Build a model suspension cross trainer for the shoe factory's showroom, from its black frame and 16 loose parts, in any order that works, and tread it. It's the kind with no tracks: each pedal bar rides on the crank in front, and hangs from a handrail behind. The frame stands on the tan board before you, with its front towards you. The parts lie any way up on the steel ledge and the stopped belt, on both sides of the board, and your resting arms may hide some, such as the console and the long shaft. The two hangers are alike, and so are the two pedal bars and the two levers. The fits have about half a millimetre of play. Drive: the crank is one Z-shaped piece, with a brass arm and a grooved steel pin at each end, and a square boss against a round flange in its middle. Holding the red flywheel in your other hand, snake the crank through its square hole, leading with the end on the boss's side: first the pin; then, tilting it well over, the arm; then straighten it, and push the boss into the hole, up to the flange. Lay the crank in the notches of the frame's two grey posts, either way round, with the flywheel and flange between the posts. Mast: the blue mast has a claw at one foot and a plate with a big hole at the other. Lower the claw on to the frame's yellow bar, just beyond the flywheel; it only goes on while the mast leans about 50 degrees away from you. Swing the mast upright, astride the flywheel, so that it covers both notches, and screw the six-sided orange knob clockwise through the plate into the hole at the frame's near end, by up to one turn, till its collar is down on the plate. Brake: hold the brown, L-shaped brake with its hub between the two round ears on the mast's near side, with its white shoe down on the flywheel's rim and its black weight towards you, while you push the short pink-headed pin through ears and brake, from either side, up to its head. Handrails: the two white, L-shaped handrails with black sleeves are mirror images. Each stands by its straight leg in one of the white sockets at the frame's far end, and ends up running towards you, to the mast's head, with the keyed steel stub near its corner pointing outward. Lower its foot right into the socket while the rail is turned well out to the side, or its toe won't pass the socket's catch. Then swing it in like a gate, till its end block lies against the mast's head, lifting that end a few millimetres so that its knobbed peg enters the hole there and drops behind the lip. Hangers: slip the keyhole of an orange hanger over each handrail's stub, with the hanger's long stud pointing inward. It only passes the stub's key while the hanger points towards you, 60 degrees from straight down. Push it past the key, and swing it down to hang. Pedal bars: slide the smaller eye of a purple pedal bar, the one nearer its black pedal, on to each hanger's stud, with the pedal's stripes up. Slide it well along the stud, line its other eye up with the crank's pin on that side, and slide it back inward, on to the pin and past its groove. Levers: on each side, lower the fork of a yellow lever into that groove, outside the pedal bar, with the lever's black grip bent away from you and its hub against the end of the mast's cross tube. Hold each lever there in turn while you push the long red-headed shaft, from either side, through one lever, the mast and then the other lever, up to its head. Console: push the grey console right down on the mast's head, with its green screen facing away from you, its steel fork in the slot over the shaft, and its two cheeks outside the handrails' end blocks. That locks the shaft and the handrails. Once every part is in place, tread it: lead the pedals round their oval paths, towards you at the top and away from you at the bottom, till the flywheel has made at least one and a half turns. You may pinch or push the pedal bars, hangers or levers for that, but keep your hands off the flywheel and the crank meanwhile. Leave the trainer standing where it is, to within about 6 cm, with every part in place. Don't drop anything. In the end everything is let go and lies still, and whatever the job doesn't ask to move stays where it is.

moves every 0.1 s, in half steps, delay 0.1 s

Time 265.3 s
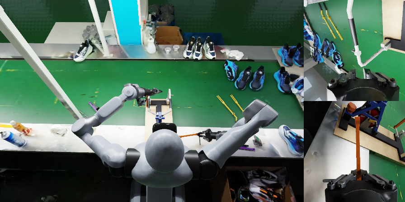C557 R572807371433568531496455589010e617666340 L514759437571554545434572518019e388737350

R485498510494534515491
R485498510494534515491
R481498512492536515491e535514457
R478498515492536515491e542516446
